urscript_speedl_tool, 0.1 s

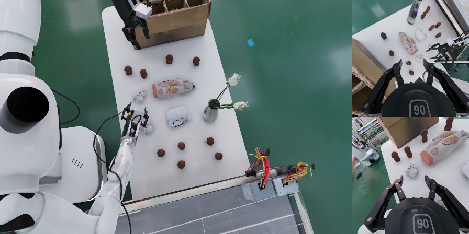R -192 1274 380, 7 53 84, 91 31 -28, 72. L -144 1046 601, 33 84 -43, -46 -25 -85, 69. Camera 1333, 0 97 24, 100 0 0

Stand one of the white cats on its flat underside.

speedl(in_tool([-0.004, -0.014, 0.014, 0.00, 0.00, 0.00]), a=5) # right
rq_move(68) # right
speedl(in_tool([0.000, 0.000, 0.000, 0.00, 0.00, 0.00]), a=5) # left
rq_move(74) # left
